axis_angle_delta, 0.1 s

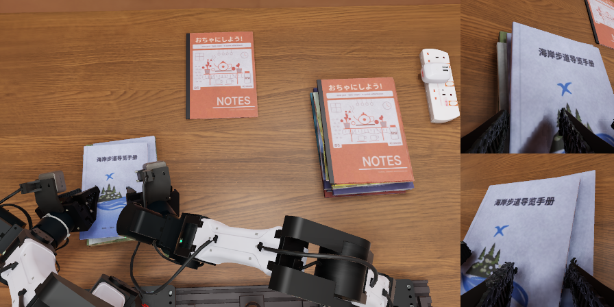R 233 223 77, 65 48 -59, 29 -87 -39, 41. L 229 340 78, 75 -28 -60, -1 -92 40, 41. Camera 32 35 897, 32 -1 -95, -3 -100 0

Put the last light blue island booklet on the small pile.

right position: -1.0 1.8 0.2; rotation: 0.91 0.26 0.34 5.0; gripper: 4.1
left position: -0.1 -2.0 -0.5; rotation: -0.57 -0.62 -0.55 6.6; gripper: 4.1
